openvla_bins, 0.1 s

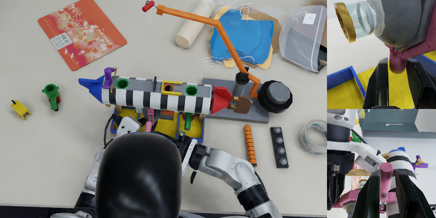R -32 64 820, -92 -35 19, 1 -49 -87, 14. L -30 30 943, 63 -61 48, 77 56 -30, 18. Camera 893, 0 -50 -87

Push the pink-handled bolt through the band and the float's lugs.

129 127 129 128 128 128 22 128 128 128 128 128 128 48
